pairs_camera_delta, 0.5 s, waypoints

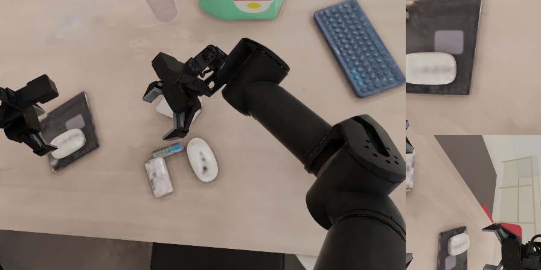R -119 -28 660, -73 58 36, -46 -81 38, 107. L -396 -4 736, 20 27 94, 46 82 -34, 107. Camera 717, -20 -27 -94

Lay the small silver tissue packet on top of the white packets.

R: position x=-24 y=+94 z=+14 rotation rx=+24.0 ry=+2.5 rz=-43.2 | L: position x=+0 y=+0 z=+0 rotation rx=-0.1 ry=+0.0 rz=+0.0
